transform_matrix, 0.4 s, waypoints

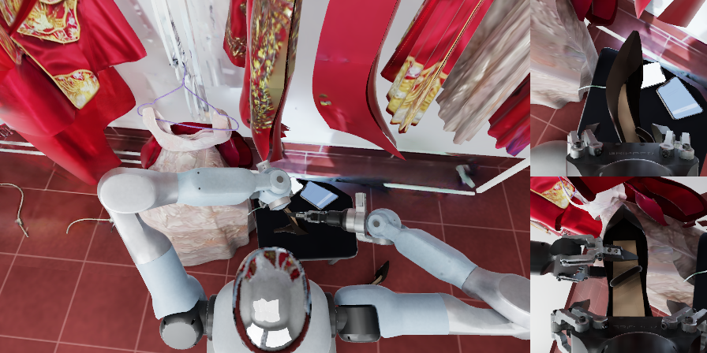R 320 -86 723, 25 88 -41, 25 -46 -85, 104. L 375 -29 714, 22 -6 -97, 33 -94 13, 72. Camera 2 5 1747, 41 0 -91, -2 -100 -1
right matrix: 0.937 0.248 0.246 0.320 -0.108 -0.463 0.880 -0.086 0.332 -0.851 -0.407 0.723; gripper: 0.104
left matrix: 0.920 0.328 0.215 0.375 0.349 -0.935 -0.062 -0.029 0.181 0.132 -0.975 0.714; gripper: 0.072

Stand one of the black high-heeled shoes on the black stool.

right matrix: 0.935 0.259 0.241 0.327 -0.103 -0.452 0.886 -0.055 0.338 -0.854 -0.396 0.710
left matrix: 0.920 0.329 0.215 0.375 0.349 -0.935 -0.062 -0.030 0.181 0.132 -0.975 0.714; gripper: 0.032
